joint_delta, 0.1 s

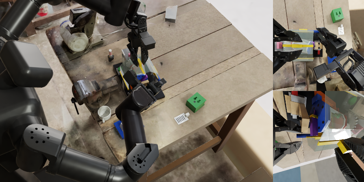R joints -68 -39 84 -109 -12 48 6, 596 -22 79, 73 39 -57, 65 -11 75, 30. L joints -118 22 -117 -82 49 39 -64, 529 72 182, -4 -16 -99, -99 13 2, 27. Camera 103 -640 1211, 27 47 -84, 87 -49 0

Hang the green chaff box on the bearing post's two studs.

R501500501498498501502501 L500500500500500500500501
